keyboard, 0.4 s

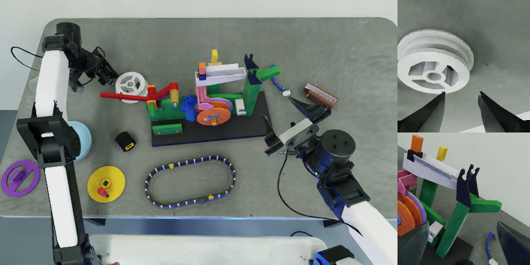R 185 613 348, -41 21 89, 82 -34 46, 69. L -287 769 582, 39 85 34, -65 -1 76, 35. Camera 851, -1 90 43, 100 1 0

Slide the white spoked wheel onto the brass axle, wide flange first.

R> d46 f8 s35 k10 e8 j10
